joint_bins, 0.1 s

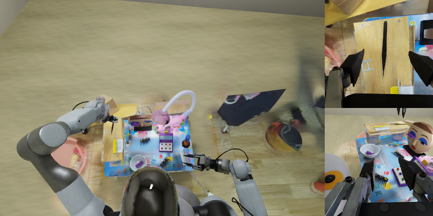R joints -100 48 56 121 29 0 -68, 273 -157 214, 30 90 -31, 95 -30 7, 37. L joints -70 -64 137 -88 -156 34 -11, 558 291 168, 19 0 -98, -8 -100 -1, 70. Camera 42 -32 1288, 47 -2 -88, -7 -100 -1

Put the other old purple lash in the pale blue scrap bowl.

115 128 141 128 135 128 129 99 128 128 128 128 128 128 128 197
